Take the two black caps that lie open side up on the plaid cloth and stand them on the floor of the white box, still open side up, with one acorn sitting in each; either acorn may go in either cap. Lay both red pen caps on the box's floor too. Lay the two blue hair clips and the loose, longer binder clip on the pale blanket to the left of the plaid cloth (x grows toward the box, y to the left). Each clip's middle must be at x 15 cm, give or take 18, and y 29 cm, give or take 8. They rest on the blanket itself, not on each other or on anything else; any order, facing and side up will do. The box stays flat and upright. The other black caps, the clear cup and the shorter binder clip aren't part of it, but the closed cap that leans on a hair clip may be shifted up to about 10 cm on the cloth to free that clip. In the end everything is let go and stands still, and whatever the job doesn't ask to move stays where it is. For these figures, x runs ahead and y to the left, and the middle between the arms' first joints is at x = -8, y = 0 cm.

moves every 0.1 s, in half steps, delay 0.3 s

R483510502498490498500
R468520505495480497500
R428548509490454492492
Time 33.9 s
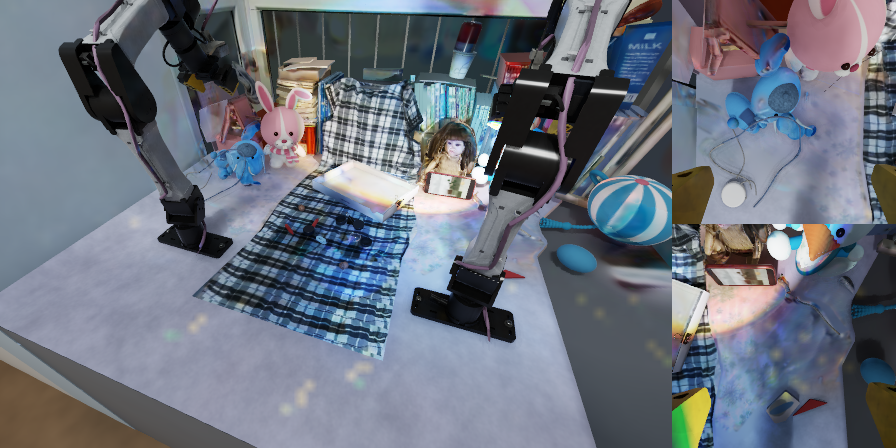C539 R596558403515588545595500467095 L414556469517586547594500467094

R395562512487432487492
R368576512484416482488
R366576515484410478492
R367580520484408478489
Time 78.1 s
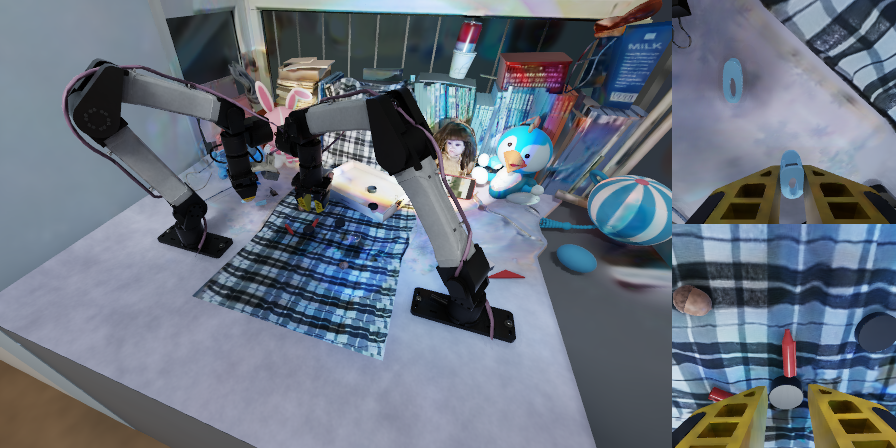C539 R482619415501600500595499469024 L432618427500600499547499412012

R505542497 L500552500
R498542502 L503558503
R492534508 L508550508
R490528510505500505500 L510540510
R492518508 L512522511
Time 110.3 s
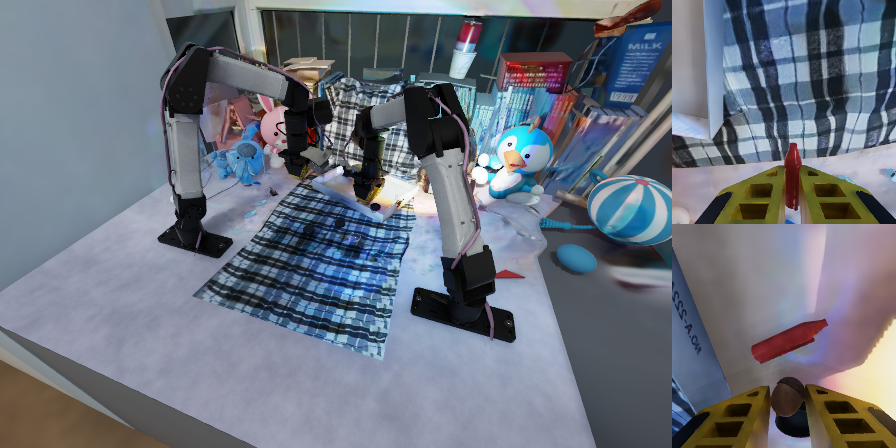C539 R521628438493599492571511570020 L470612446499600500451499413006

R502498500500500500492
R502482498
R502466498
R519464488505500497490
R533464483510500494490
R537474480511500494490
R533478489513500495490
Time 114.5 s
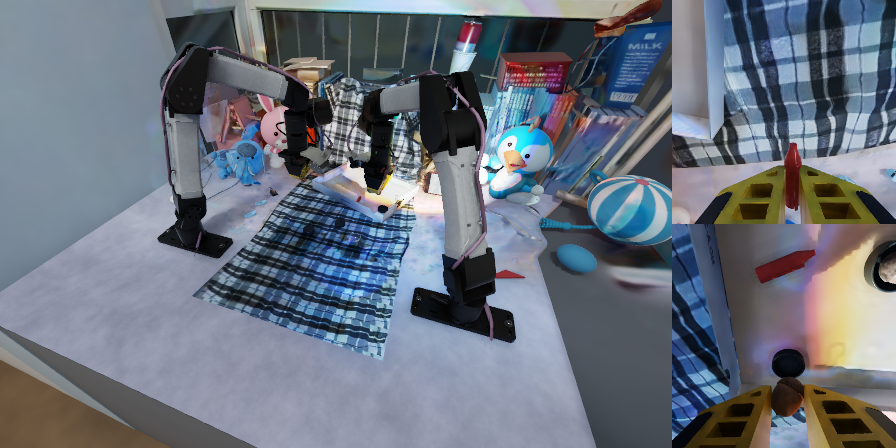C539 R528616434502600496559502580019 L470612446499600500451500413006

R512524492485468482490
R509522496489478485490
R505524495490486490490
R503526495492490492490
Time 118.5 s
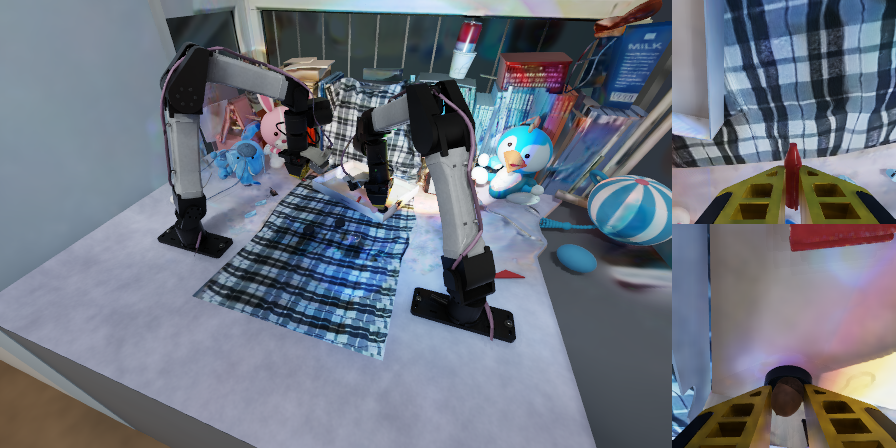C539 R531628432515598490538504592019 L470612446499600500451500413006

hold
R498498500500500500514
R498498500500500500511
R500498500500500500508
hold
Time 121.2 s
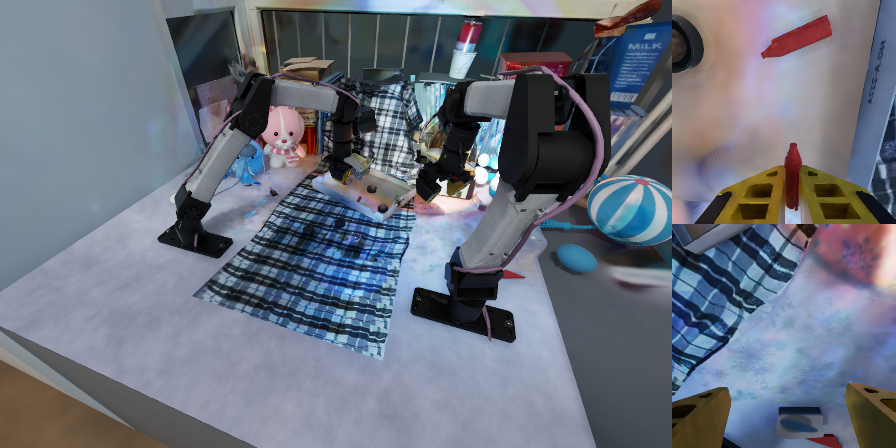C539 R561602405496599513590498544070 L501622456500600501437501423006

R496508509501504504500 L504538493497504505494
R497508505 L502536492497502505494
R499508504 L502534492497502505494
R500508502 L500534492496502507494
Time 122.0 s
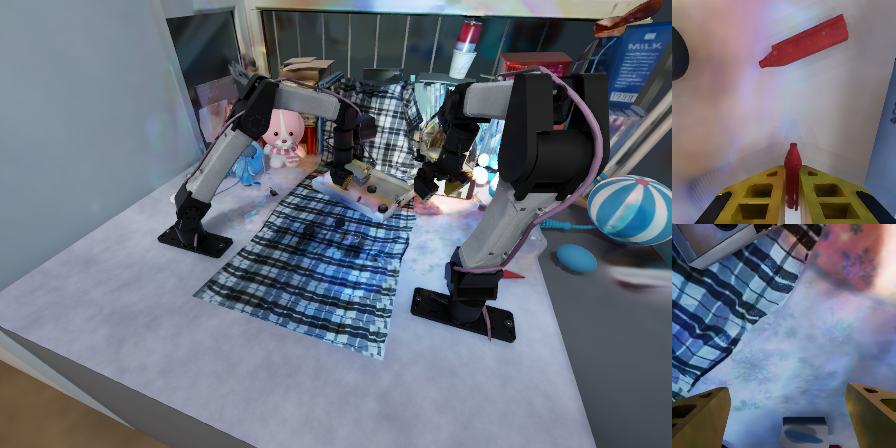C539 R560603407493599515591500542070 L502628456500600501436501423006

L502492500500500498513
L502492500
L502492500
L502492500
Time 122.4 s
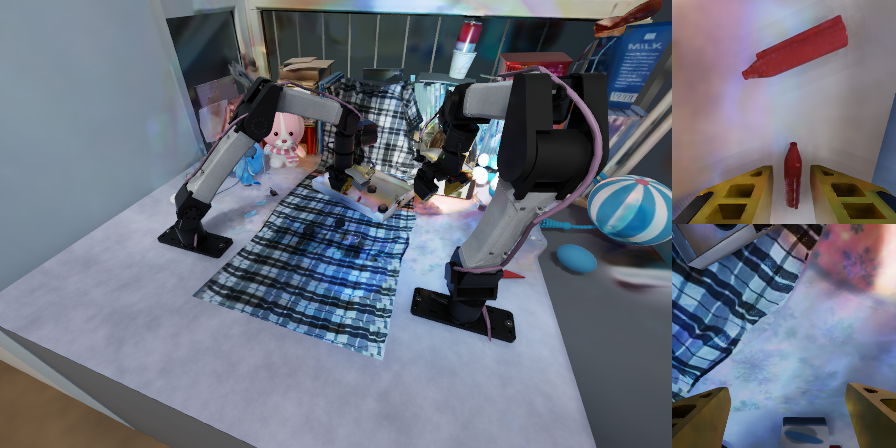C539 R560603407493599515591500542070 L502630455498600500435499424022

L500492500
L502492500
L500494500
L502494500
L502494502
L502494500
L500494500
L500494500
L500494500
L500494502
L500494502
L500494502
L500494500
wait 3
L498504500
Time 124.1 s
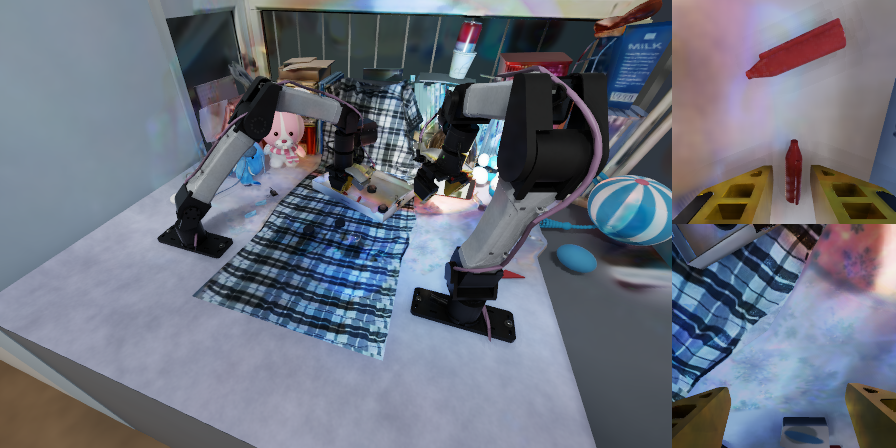C539 R560603407493599515591500542070 L502629455499600500435499424022

hold
L498504500
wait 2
L500482500
L500458500
L494418499
L492384500
L446392496497486495514
L401412492493470492514
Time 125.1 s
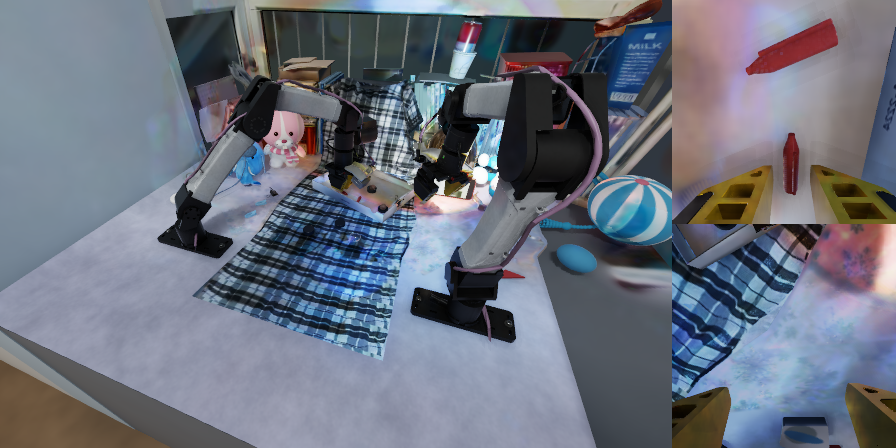C539 R560603407493599515591500542070 L502626455499600500435499424022

L346440492488454489525
L337454507490440481518
L356468513493440478522
L380474512495444476513
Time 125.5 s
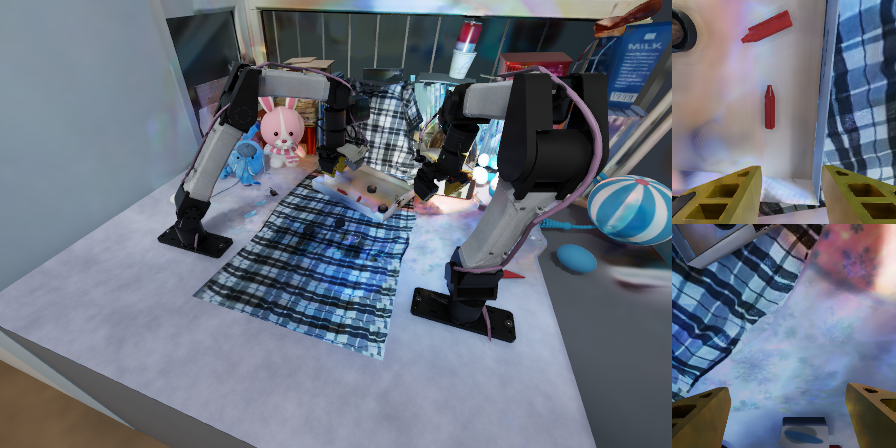C539 R560603407493599515591500542070 L492611453501600498440499420039

L426484510496458481511
L451492508495470485505
L484500509496482491500
L499506506497490495500
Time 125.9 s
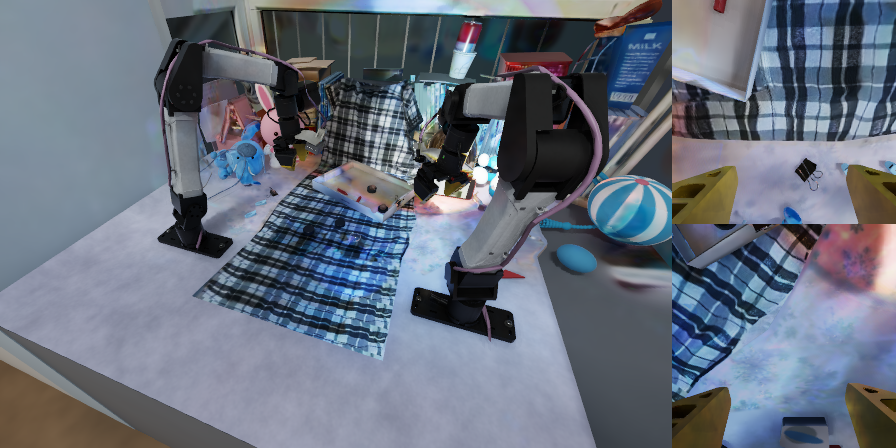C539 R560603407493599515591500542070 L465604453510599496466499406066

L505506505498494498500
L505506505498494498500
L503506505498494498500
L503506505
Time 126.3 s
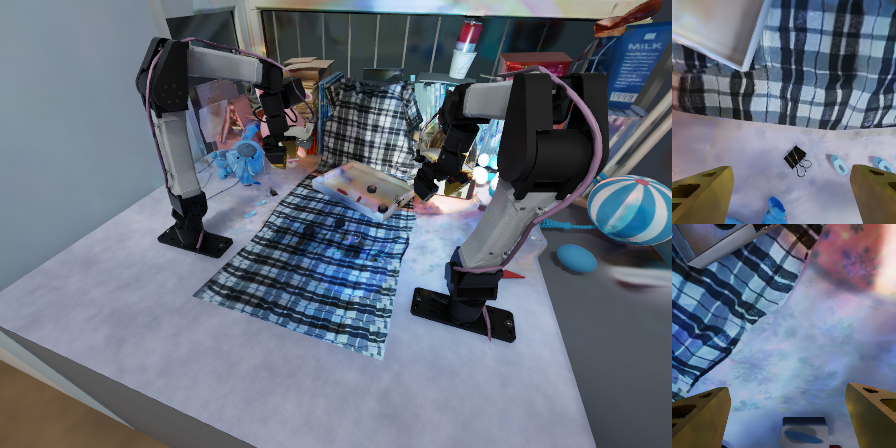C539 R560603407493599515591500542070 L460603454515599495473500404069

L503504505
L501504504
L501504504
L500504502
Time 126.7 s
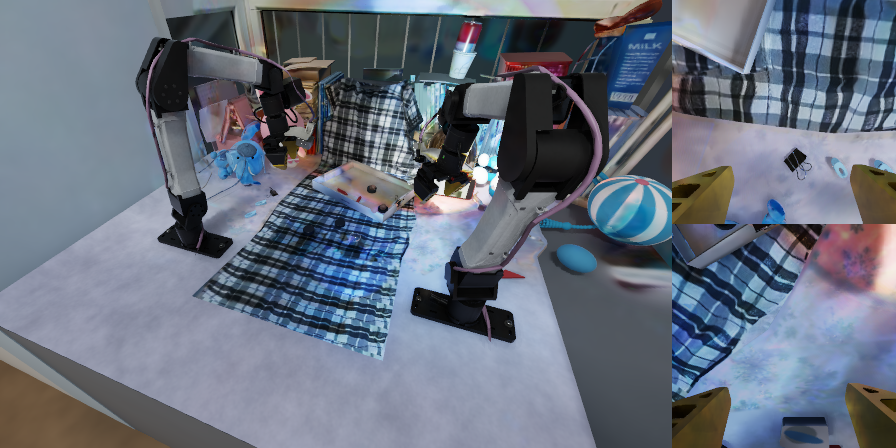C539 R560603407493599515591500542070 L461603454516599495474500403069

L500504500
hold
L500504500
L500504500
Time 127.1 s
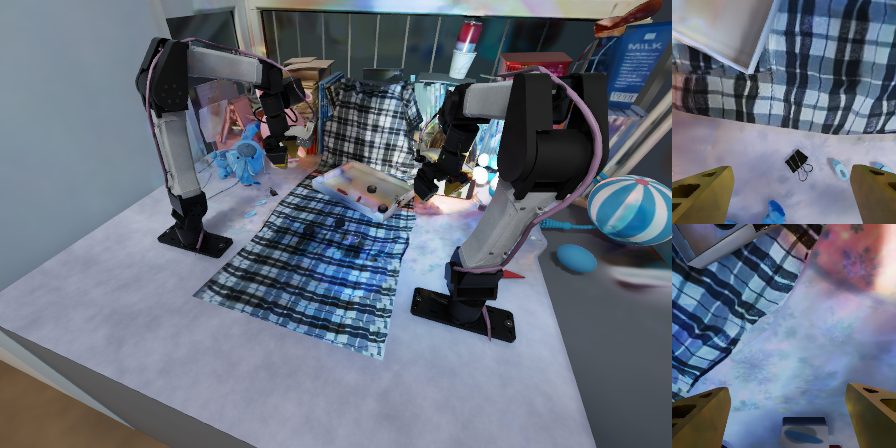C539 R560603407493599515591500542070 L461603454517599496476500403069

L500504500
hold
hold
hold
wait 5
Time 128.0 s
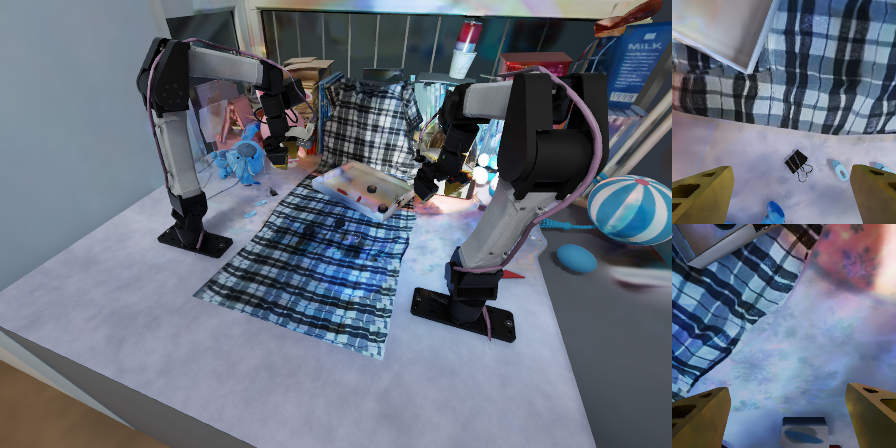C539 R560603407493599515591500542070 L461603454516599495476499403069

hold
hold
hold
hold
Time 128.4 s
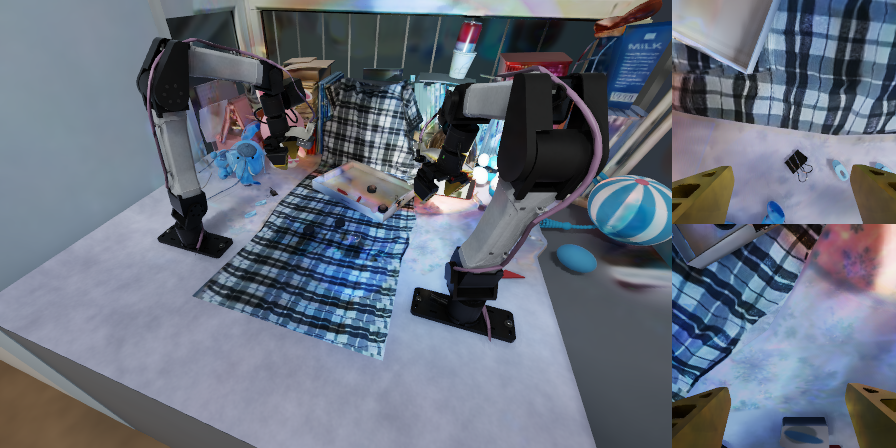C539 R560603407493599515591500542070 L461603454516599495476499403069

hold
hold
hold
hold
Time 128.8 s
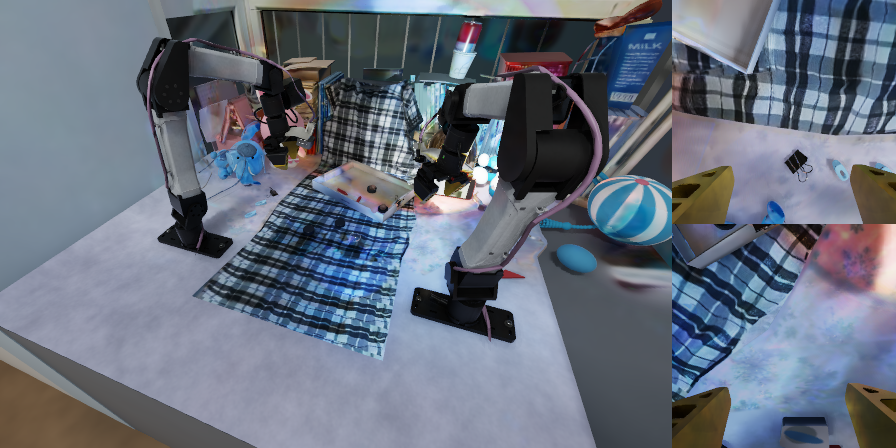C539 R560603407493599515591500542070 L461603454516599495476499403069

hold
hold
hold
hold
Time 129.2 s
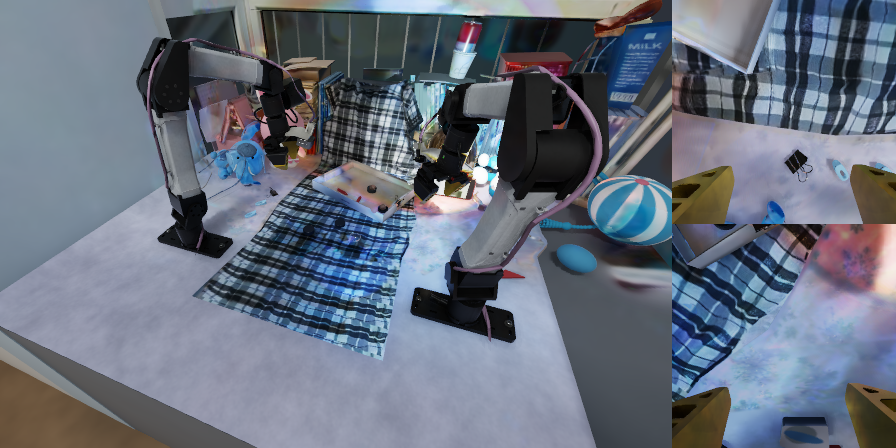C539 R560603407493599515591500542070 L461603454516599495476499403069

done
